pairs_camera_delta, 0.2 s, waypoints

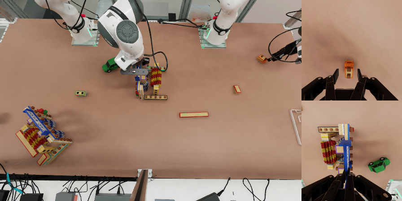R -71 -198 788, 0 5 100, -100 -2 0, 7. L 870 -310 1021, -17 12 98, -75 62 -21, 57. Camera 935, 0 -32 -95

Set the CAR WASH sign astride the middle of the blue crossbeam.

R: position x=+3 y=+1 z=+1 rotation rx=+0.2 ry=+0.3 rz=+0.0 grip=-6 | L: position x=+0 y=+0 z=+0 grip=+1
